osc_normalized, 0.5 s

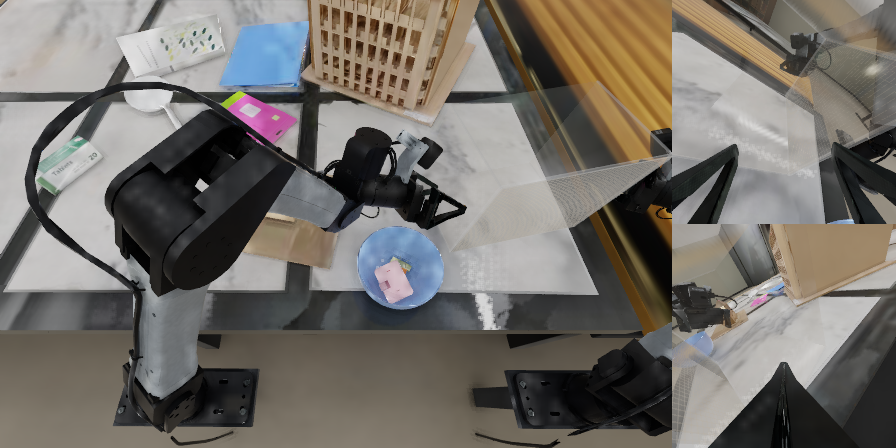R 381 -426 90, 51 83 -22, 75 -56 -35, 0. L 319 -119 100, 6 -97 -25, -83 -19 53, 98. Camera 2 77 556, 50 0 -87, 0 -100 0

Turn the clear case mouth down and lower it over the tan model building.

[0.000, 0.012, 0.002, -0.007, 0.007, 0.004, 1.00, 0.002, -0.007, 0.001, 0.000, 0.000, 0.000, -1.00]
